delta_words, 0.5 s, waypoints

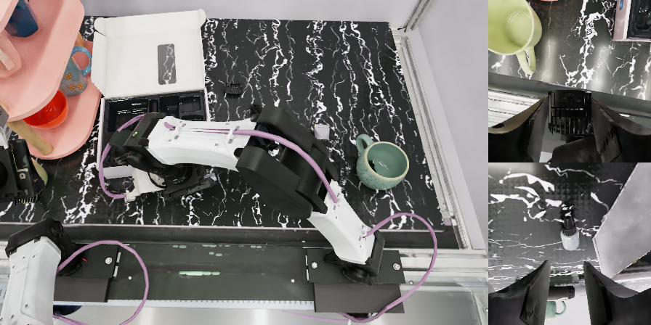R -84 673 299, 16 97 18, -30 -12 95, 36. L -414 558 229, -9 82 56, 99 0 16, 46. Camera 724, 1 90 45, 100 -1 0

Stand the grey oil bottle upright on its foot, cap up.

R left 3 down 43 away 9 tipaway 2 ccw 1 tipright 1 open 1 L right 0 close 46
